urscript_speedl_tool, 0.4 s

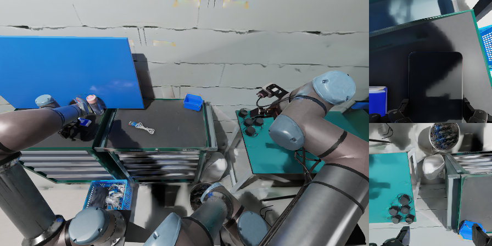R 338 478 417, 1 88 48, -100 1 1, 88. L -722 885 600, 1 100 0, -24 0 -97, 77. Camera 904, 2 78 62, 100 -2 0

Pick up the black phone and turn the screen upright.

speedl(in_tool([0.000, 0.000, 0.000, 0.00, 0.00, 0.00]), a=5) # right
rq_move(0) # right
speedl(in_tool([0.148, -0.018, -0.127, 0.23, 0.15, -0.23]), a=5) # left
rq_move(147) # left
